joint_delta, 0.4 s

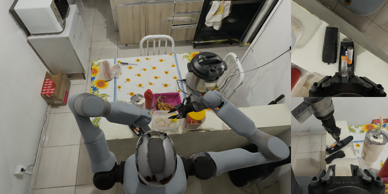R joints -137 -8 108 120 59 -31 -60, 339 -134 204, 6 74 -67, 100 -9 0, 35. L joints 108 80 -72 -126 -41 29 45, 340 89 65, 24 17 -96, -55 84 1, 13. Camera -128 30 1229, 51 -2 -86, -7 -100 -2

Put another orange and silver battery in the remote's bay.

R500500500500500500500499 L515506502499502511486487
